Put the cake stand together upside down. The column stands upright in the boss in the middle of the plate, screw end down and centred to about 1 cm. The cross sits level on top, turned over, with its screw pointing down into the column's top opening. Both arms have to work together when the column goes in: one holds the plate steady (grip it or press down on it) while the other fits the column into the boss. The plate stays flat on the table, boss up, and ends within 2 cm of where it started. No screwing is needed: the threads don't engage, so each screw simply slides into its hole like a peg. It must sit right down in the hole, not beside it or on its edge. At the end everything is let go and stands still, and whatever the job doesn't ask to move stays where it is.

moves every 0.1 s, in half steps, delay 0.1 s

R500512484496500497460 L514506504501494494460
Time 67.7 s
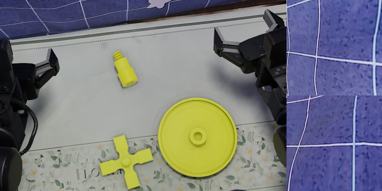C579 R546717339468529590594501534107e584711207 L435715321498556583600500503107e439714207

R503524466492498497460 L529510506501490490460
R504548432483496493460e553472457 L565526510503482480460
R508566406475494490460e569460444 L587536513504472472479e604512483
R508576392474492486469 L610552506500474472491e571504470
R508576390473494488481 L609560502495476477500
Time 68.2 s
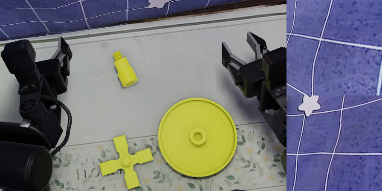C579 R547727324467542585593500536047e593705198 L448720324491554584597485521059e455716205

R509578386472494488494 L613568491490482484500
R509578386472494488500e546446448 L612570484487486490500
R508576390473494490500e547446456 L605574475484490500500e507500493
R508574392473492488500 L598578468481494507500e504500503
R504554420481494491500 L587576462478500515500
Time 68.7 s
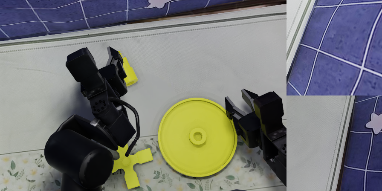C579 R550747296469564570591500541035e602694184 L474737320481563575590481539057e461716201

R502536446486496496500 L577572459477502521500
R502518474494498499500 L557552468483502518500e497500520
R501508490 L537534479488504512500e487502520
L513516492495504507500
L506504501
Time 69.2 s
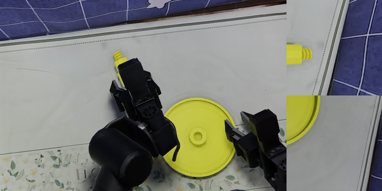C579 R550753287469570564590500543035e604689180 L488751312472571565591500540057e462716204

hold
hold
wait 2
R500504500 L500506502
R502508502 L499512504
R501518506 L497526510
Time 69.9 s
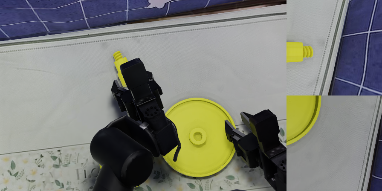C579 R550754287469571564590500543035e604689180 L488752313472571565592500540057e461716205

R500524510 L496538516500498500500e467500529
R498530512 L493544519e460498536
R496532514 L488542525
R496528514 L491538521
R496522512 L491534517
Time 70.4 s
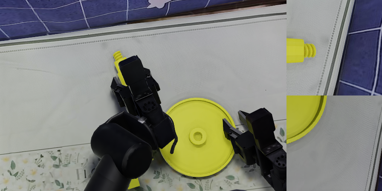C579 R550761289469571564590500543035e603692183 L487761317472571565591500540057e456716211

R497512508 L494522511e472496528
R495506505 L497510506e463494529
R497502504e507502509 L495502505
Re509500507
hold
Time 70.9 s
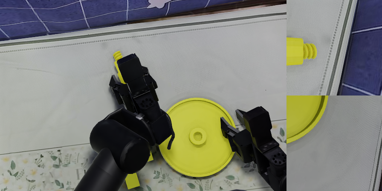C579 R550764290469571564590500543035e603693185 L486765319471571565591500540057e452715215

hold
R500500502500502500465 L500502500500500500460
R500500502500502500465 L500502500500500500460
R498500500500500500478 L500500500500500500460
R500500500498500500495 L500500500500500500460
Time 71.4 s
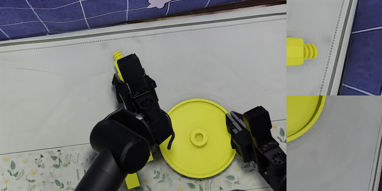C579 R550764291470570564590500543006e603693185 L486766319471571565591500541041e452715215

R500500500500500500495 L500500500500500500460
R500500500500500500495 L500500500500500500460
hold
hold
hold
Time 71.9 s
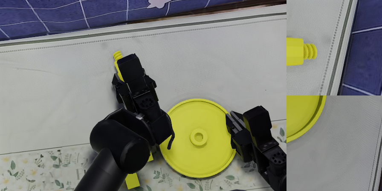C579 R550764291470571564590500543006e603693185 L486766319471571565591500541041e452715215

hold
L500482500
L500464500
L509440497500500490490
L516426490497500479490e479498503
L528436478491498464490e481498495
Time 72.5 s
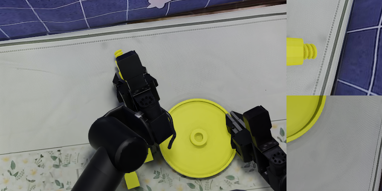C579 R550764291470571564590500543006e603693185 L487758318475574563591496540041e451715215

L538450473488498456490
L541460468483498453490
L542464464479496450490
L542464466477492452490e499500494
L542468462474492456490e494500501
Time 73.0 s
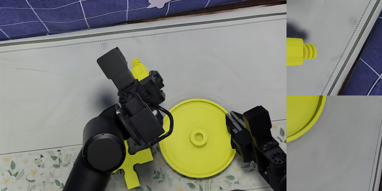C579 R550764291470571564590500543006e603693185 L499746309508587549582466546041e451715212

L542470464472494459490
L544472464470492459490
L544476464467486461490
L542480460463484462490e478498511
L544484460463482466490e442492526
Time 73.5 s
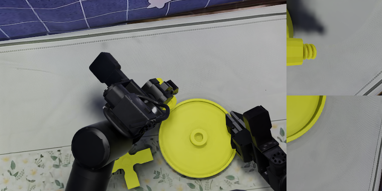C579 R550764291470571564590500543006e603693185 L511740298540588525561454565041e454716211

L538488463463484474490
L544488462463482474490
L540492462463476476490e497500504
L538496461463472480490e507502495
L538500463462470482490
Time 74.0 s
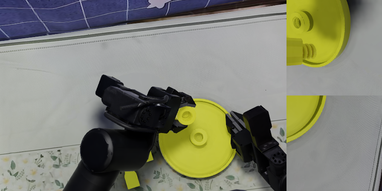C579 R550764291470571564590500543006e603693185 L521737288559581504534471589041e449715214

L540502464464466482490
L536504465466462485490e532504473
L528512472473470488490e513502482
L521518479481478493490
L510518487488488496490
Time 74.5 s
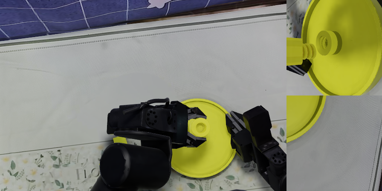C579 R550764291470571564590500543006e603693185 L529740280568573501503496600041e455716209

L507516495e481498505
L500510500e476498513
L496502501
hold
hold
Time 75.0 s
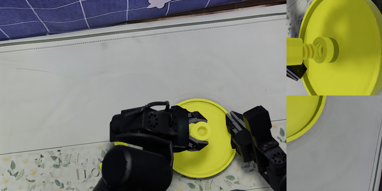C579 R550764291470571564590500543006e603693185 L530742279569573500500500600041e453716208

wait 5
L502504498
L505510495
L505514495
L505516497e469496518
L504516499e462494527
L500512502
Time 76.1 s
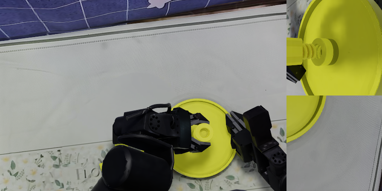C579 R550764291470571564590500543006e603693185 L531745278569572501499500600041e451716209

L502510500
L502512498
L502512498e473494520
L502512498e466492525
L498504502
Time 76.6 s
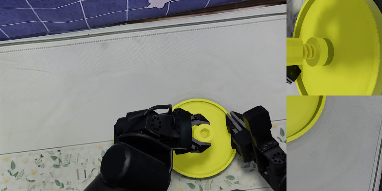C579 R550764291470571564590500543006e603693185 L532747278569572501499500600041e447715212

hold
hold
hold
L500512500
L500524500
L498526500
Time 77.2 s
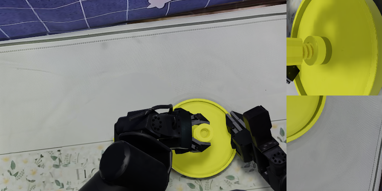C579 R550764291470571564590500543006e603693185 L532749279569572501500499600041e445714214

L498522500
L498512500e489498504
L498506500e489498506
hold
hold
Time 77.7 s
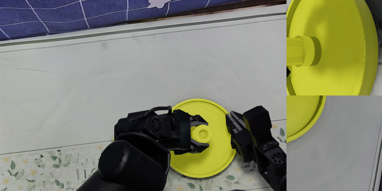C579 R550764291470571564590500543006e603693185 L532752278569572501500500600041e444714214

hold
R500500500500500500527 L500500500500498500521
R500500500500500500527 L500500500500498500521
R500500500500500500520 L500500498500500500519
R500500500500500500505 L500500500500500500506
hold
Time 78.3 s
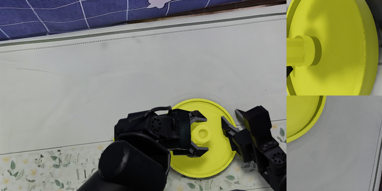C579 R550764291469571564590500543031e603693185 L532752278569573501499499600061e443714214

hold
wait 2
R503484494 L492482499
R505468491 L486464500
R501440506500504500500 L469446501503506505500
R497420522498508502500 L456436499505512507500
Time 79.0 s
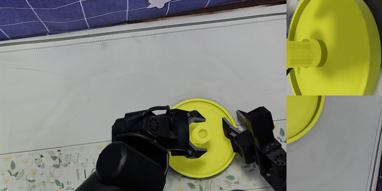C579 R550759289470572563590501543031e603693185 L529747278568573500500500600062e441713215

R479408558503508509500 L448464494512524514500
R469410584508506511500 L443496487517534523500e422460551
R460412589520494515500 L440516483518542527500e417452556
R455416582528482518500e527516561 L437520487520546529500
R459438557530472517500e556490545 L438524483518544531500
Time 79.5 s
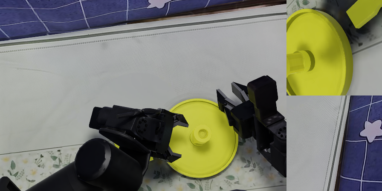C579 R542738304462564567590508544031e600700193 L516743274554584492529491595062e425705225

R464450541534466515500 L440524483518542529500
R466468521532464515500 L440524481518544529500e445444540
R470478514530462513500 L438524481518544529500e449440545
R473486506530462513500 L436522484518546529500
R475484506530462513500 L438522483518546529500
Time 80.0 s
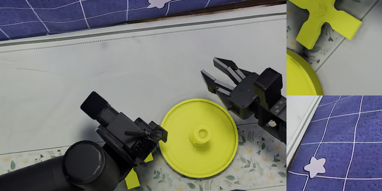C579 R531726312431534564569503572031e611697202 L500750269525596490567490573062e413694234

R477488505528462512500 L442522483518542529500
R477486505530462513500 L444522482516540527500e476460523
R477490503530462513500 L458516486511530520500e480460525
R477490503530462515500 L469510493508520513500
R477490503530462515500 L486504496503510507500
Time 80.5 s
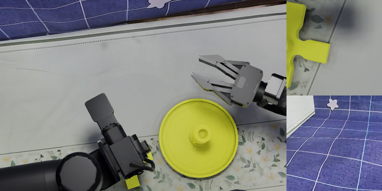C579 R524721311408508539538486591031e611700214 L487755265502600500589498546062e407685238

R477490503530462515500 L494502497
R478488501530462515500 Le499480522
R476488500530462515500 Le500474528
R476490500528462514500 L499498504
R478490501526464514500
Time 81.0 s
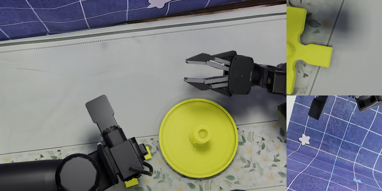C579 R519718308401488502506463593031e600707233 L486755265500600500590500543062e406681242

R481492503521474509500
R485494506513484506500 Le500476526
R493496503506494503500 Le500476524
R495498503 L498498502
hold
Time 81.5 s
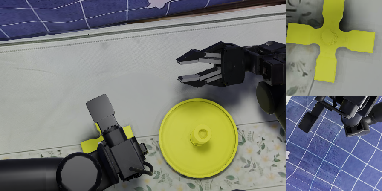C579 R515717308403483482493451587031e590708246 L486755265500600500590500543062e406679244

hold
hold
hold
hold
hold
